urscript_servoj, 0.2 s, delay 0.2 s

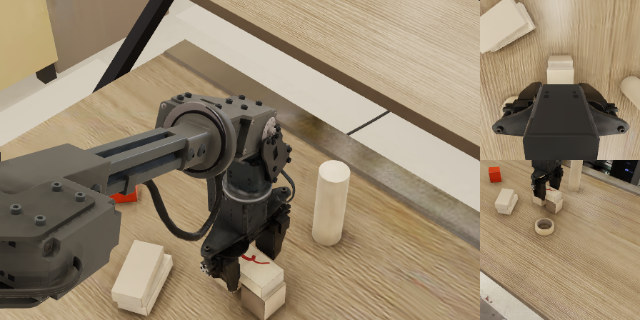R joints 15 20 9 1 61 -75, 339 87 46, 0 0 -100, 100 -3 0, 43. Camera 36 -192 576, 52 49 -70, 69 -73 0
servoj([0.2591, 0.3473, 0.1506, 0.0247, 1.0640, -1.3022])
rq_move(42)

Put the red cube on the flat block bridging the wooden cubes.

servoj([0.2856, 0.2575, 0.0569, 0.0271, 1.2051, -1.2270])
rq_move(0)
